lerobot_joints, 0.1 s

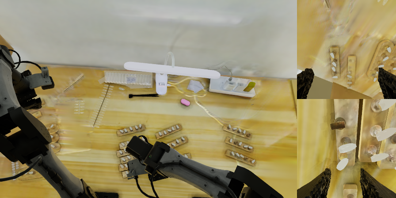R joints 60 96 54 -48 0 -46, 131 2 19, -1 0 -100, 96 27 -1, 44. L joints 34 127 120 -82 0 93, 354 471 109, 0 -1 -100, -86 -50 0, 93. Camera 52 34 854, 39 1 -92, 5 -100 1
{"right_j1.pos": 60.4, "right_j2.pos": 96.0, "right_j3.pos": 53.6, "right_j4.pos": -47.8, "right_j5.pos": -0.4, "right_j6.pos": -45.6, "right_grip.pos": 46, "left_j1.pos": 33.7, "left_j2.pos": 126.9, "left_j3.pos": 119.5, "left_j4.pos": -82.5, "left_j5.pos": 0.4, "left_j6.pos": 93.4, "left_grip.pos": 99}

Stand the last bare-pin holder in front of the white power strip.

{"right_j1.pos": 61.7, "right_j2.pos": 97.9, "right_j3.pos": 56.8, "right_j4.pos": -48.6, "right_j5.pos": -0.2, "right_j6.pos": -44.3, "right_grip.pos": 47, "left_j1.pos": 33.7, "left_j2.pos": 126.9, "left_j3.pos": 119.5, "left_j4.pos": -82.5, "left_j5.pos": 0.4, "left_j6.pos": 93.4, "left_grip.pos": 100}
